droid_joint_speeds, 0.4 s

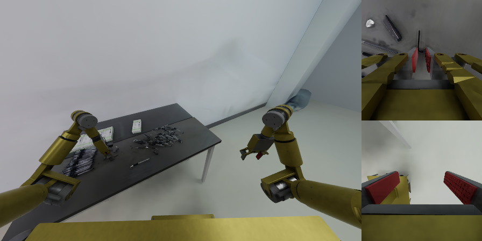R joints -58 84 -109 117 24 -143 -147, 414 -430 55, 1 -1 -100, 1 -100 1, 83. L joints -125 -66 114 -99 -39 121 18, 473 487 17, 0 0 -100, -75 -66 0, 16. Torso joints 107. Base. Camera 58 -4 637, 80 0 -60, -2 -100 -2

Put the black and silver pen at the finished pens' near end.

[0.00, 0.00, 0.00, 0.00, 0.00, 0.00, 0.00, 0.00, -0.10, 0.00, 0.00, -0.01, -0.05, 0.11, -0.02, 0.77, 0.000, 0.000, 0.000, 0.000]
